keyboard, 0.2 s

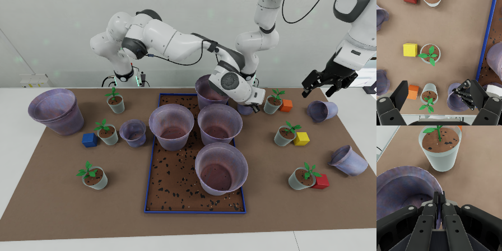R 366 715 646, 59 74 32, 36 11 -93, 6. L 462 462 469, -3 100 1, -100 -3 -7, 88. Camera 802, 2 81 58, 100 -2 0

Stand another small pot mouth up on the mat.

R> z39 L> d7 f6 w4 e1 l1 x40
